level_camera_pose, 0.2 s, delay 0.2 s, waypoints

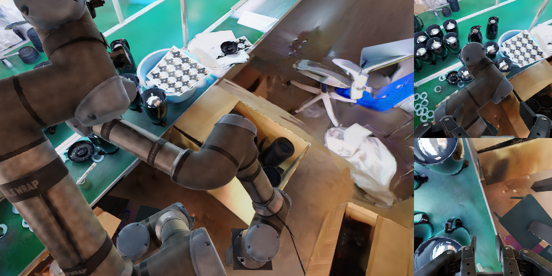R -347 824 552, 4 100 -2, 58 -4 -82, 34. L -255 428 436, -21 87 46, 91 0 42, 88. Camera 1082, 2 86 51, 100 -2 0
R413706388504600498558496418034 L436607359479587546591500542088

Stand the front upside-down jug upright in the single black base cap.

R389713383503600495553494416033 L436607359480587546591500541088
